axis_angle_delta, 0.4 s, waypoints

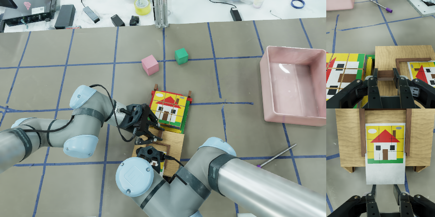R 219 57 70, -1 1 -100, -23 -97 -1, 39. L 395 17 86, -16 -68 -71, -97 23 -1, 33. Camera 177 -20 801, 41 3 -91, -2 -100 -4

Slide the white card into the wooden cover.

right position: 0.6 -0.2 0.0; rotation: -0.31 -0.95 -0.07 0.4; gripper: 4.0
left position: 0.0 0.0 0.1; rotation: -0.81 0.50 -0.30 0.6; gripper: 0.0
